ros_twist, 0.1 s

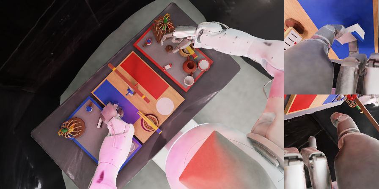R 524 -273 151, 9 76 -64, -99 11 -1, 48, tips -52 -66 200, -49 -123 201, -25 -78 96, -5 -80 91, 13 -87 81. L 495 144 46, 9 -19 -98, 89 46 -1, 17, tips -43 81 193, -44 108 194, -27 76 99, -5 79 94, 13 84 84. Camera 381 40 1010, 6 -6 -100, -69 -73 0

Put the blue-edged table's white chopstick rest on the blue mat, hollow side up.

right_twist: {linear: {x: 0.000, y: 0.000, z: 0.000}, angular: {x: 0.00, y: 0.00, z: 0.00}}
right_gripper: {position: 0.050}
right_thumb: {thumb_x: 0.000, thumb_y: 0.000, thumb_z: 0.000}
right_index: {index_x: 0.000, index_y: 0.000, index_z: 0.000}
right_middle: {middle_x: 0.000, middle_y: 0.000, middle_z: 0.000}
right_ring: {ring_x: 0.000, ring_y: 0.000, ring_z: 0.000}
right_little: {little_x: 0.000, little_y: 0.000, little_z: 0.000}
left_twist: {linear: {x: 0.004, y: -0.006, z: -0.037}, angular: {x: 0.01, y: -0.02, z: -0.03}}
left_gripper: {position: 0.000}
left_thumb: {thumb_x: 0.000, thumb_y: 0.000, thumb_z: 0.000}
left_index: {index_x: 0.000, index_y: 0.000, index_z: 0.000}
left_middle: {middle_x: 0.000, middle_y: 0.000, middle_z: 0.000}
left_ring: {ring_x: 0.000, ring_y: 0.000, ring_z: 0.000}
left_little: {little_x: 0.000, little_y: 0.000, little_z: 0.000}
